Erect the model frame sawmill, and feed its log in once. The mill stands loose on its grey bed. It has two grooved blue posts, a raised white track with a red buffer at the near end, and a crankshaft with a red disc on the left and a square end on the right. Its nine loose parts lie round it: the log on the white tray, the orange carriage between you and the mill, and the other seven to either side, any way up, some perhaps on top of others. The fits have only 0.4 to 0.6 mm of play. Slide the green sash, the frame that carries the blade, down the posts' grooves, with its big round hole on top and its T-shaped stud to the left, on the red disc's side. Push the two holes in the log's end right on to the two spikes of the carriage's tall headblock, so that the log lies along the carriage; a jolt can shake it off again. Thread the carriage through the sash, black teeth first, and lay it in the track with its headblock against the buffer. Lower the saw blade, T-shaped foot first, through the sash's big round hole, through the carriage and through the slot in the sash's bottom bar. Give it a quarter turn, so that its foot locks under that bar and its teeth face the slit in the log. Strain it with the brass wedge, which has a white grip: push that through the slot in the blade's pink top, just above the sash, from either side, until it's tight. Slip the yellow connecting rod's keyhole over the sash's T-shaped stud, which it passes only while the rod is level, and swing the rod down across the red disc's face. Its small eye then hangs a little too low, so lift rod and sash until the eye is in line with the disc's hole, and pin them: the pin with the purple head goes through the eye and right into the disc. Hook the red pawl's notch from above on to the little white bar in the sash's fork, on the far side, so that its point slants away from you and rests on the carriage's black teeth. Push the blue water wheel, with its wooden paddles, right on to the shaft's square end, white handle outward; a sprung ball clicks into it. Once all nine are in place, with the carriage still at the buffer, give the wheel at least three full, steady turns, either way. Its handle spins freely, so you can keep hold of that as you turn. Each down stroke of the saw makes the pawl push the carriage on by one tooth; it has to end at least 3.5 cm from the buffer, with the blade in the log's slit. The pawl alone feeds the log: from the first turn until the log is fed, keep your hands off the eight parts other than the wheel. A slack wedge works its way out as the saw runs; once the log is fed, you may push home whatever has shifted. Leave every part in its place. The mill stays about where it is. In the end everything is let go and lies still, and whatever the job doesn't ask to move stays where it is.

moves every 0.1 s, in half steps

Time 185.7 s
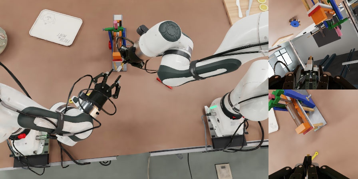C570 R487703358456588519574547452005e617599315 L478701345551506586426452548042e373599286

L514504521
L518504520
L524504520
L528506519498504500500
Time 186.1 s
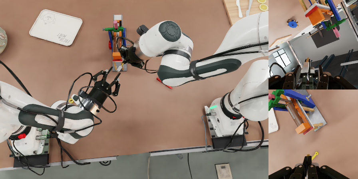C570 R487703358456588519574547452005e617599315 L477701347550506586425453547042e373599287

L530508519
L529510515
L531512515
L531512515
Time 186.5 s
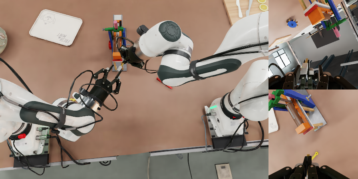C570 R487703358456588519574547452005e617599315 L478701349550507586425453547042e373599288

L529512513
L527512508
L524512506
L524510502
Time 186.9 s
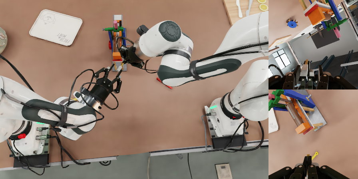C570 R487703358456588519574547452005e617599315 L479701350550507586425453547042e374600289

L522508502
L522508502
L518508504
L514508503
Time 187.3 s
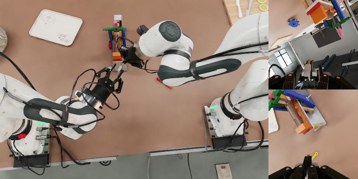C570 R487703358456588519574547452005e617599315 L481702351551507585426453548042e375600290

L508506503
hold
hold
L496494498
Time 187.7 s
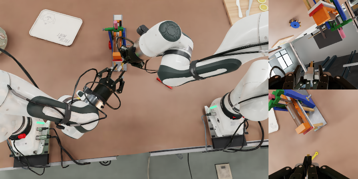C570 R487703358456588519574547452005e617599315 L482703351552508585427453549042e377600292

L496492498
L496492498
L496494498
L496494498
L496496496
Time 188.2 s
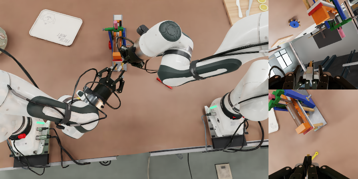C570 R487703358456588519574547452005e617599315 L482703351551508585426453549042e377600292

L496496496
L496496496
L496496496
L496496496
L496496496
L496496498
L496496498
L496496500
L496498500500498498460
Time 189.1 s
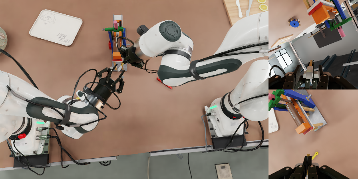C570 R487703358456588519574547452005e617599315 L482703351552507585426453549042e377600292

L496498500500498498460
L498500500500498498461
L498502500500498500478
L498502502500498500488
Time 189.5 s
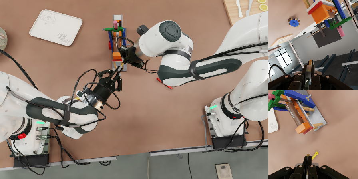C570 R487703358456588519574547452005e617599315 L482702351552506585426453548012e376600291

L498502502500498500488
L498502502500498500488
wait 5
L500504502
L500504502
L500504502
R502504502 L500504502
R502504502 L500504502
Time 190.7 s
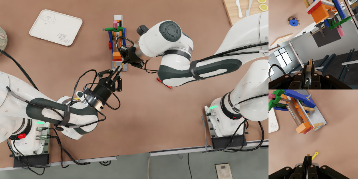C570 R487703358456588519574547452005e617599315 L482702350551506586426453548012e377600291

R502504502 L500504502
R502504502 L500504502
R502504502500500500516 L500504502
R502504502500500500516 L500504502
R502504502500500500516 L500504502
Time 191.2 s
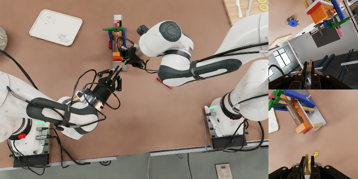C570 R487703358456588519574547452018e617599315 L481702351550506586425453547012e377600291

R500502502500500500505 L504504498
L506502499
R496496502 L506502499
R496496502 L506500499
R496496500 L506500499
R496496500 L506500499
R496496500 L506500499
R496496500 L506500499
R496496500 L506500499
R496496500 L506500499
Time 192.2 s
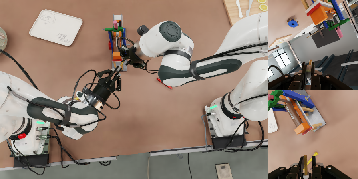C570 R487704359457588519574547452021e618599315 L481702351550506586425453547012e377600292

R509470495 L506500499
R523446488 L504500498
R535426487496502496500 L504474500
R546416484491506489500 L504446500
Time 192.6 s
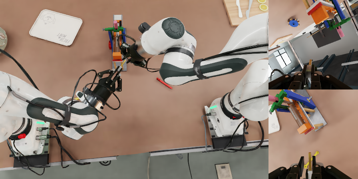C570 R489698358457588518574546451021e621599313 L482702350551507586426453548012e376600291

R544420500478512482500 L499424506494496495490
R537428517468516477500 L493404513493490489490
R522446542460516474519 L477416534486480481490
R508462563456514476519 L469440551482474474490
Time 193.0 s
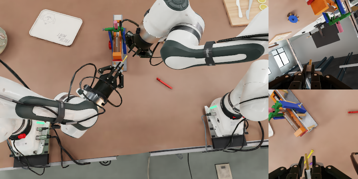C570 R497686361467594508573531440028e627599312 L484693352549508587422460548012e371599286

R495480576452512478519 L464478569478468472490
R486494587450512479506 L462510585477464470490
R478508590449510483500 L464534593477460470490
R476514594449508487500 L467548597481456470490
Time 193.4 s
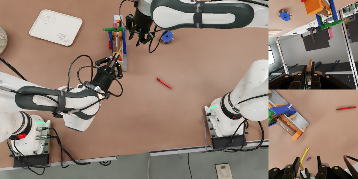C570 R498682372473595485571509430040e618599320 L479691363537509592411475538012e371599288

R477516574463506491500 L477546576484464478490
R479518572464504493500 L481554575488464479490
R482518569462504497500 L479556578490462479490
R485514557466504497500 L478546570494466481490
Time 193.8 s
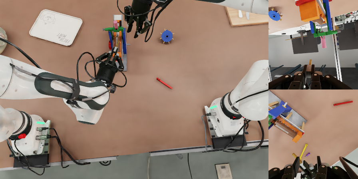C570 R496684381473591470570497428040e607601327 L477697372526510596405485527012e379601297

R488518567464504501500 L477552574498464482490
R486522571462504503500 L477554578500460480490
R486522563466502503500 L480548568502464482490
R485530573463502507500 L482554569503464484490
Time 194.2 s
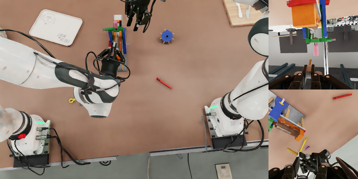C570 R495685391468582453569486429040e597606337 L474704384511507599401494512012e390606309

R483536579459502512500 L484556569507466485490
R482540585456502518500 L487548557507474487490
R486546593456502522500 L492542545505482492490
R484552593458502524500 L497530534503490494490
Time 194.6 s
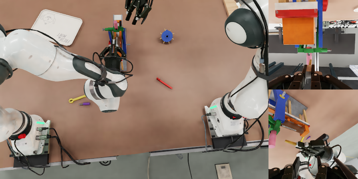C570 R494688402457566438569480431040e589614350 L472712392500505600400498500012e398613319

R482554587457500528500 L499516530502494496490
R481554579461500531500 L500502520504496496490
R479554574463500535500 L499496512
R478554568467502537500 L500494504
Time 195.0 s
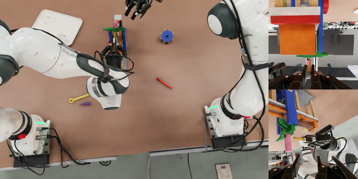C570 R491695414445544429571482432040e585627365 L472714395498505600400499498012e400615321

R478554564468502539500 L498494500
R477554556472502542500 L498494500
R476552548474502544500 L498496500
R481540532479500530500
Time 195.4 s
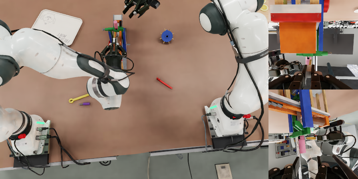C570 R489701422435524428572489432040e584639375 L472713395498504600400500498012e400616321

R478536518481500530500
R473528510483502533500
R478520504488502527500
R480516494488500517500
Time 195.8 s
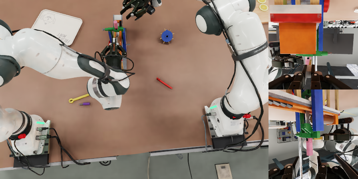C570 R484705425430507429571498430040e584649381 L472713395498503600400500498012e400616321

R485510487491498509500
R485504483491498505500
R485502483494498503500
R487506483494498503500
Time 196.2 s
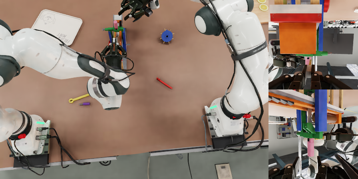C570 R482705423430503429571501430040e583650381 L472713395498503600400500498012e400616321

R488510481492498501500e504508504
R486514479492498501500
R487516483492500499500
R495520488494500497500
